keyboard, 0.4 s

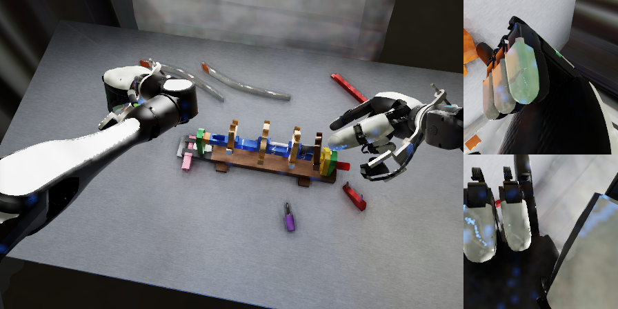R 195 608 308, -96 23 18, -29 -71 -64, 89, tips 35 133 69, 38 18 82, 24 77 -1, 40 74 -13, 55 71 -26. L -210 734 418, 2 100 0, -68 1 73, 51, tips 18 -110 85, 21 -36 91, 15 -74 14, 32 -73 3, 49 -72 -7. Camera 750, 0 92 40, 100 0 0

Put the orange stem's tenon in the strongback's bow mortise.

R> z5 L> r14 w1 x46
